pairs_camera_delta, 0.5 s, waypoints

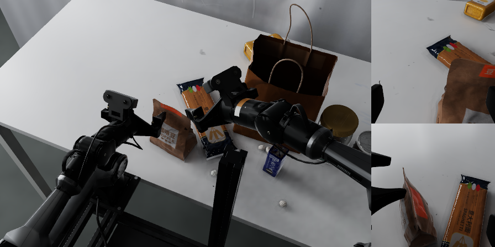R 53 -46 869, -52 -16 84, 79 -46 40, 100. L -108 -34 998, 42 -43 80, 90 31 -30, 100. Camera 933, -1 -58 -82

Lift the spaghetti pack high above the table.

R: position x=-51 y=-71 z=+43 rotation rx=+0.7 ry=+4.0 rz=-3.1
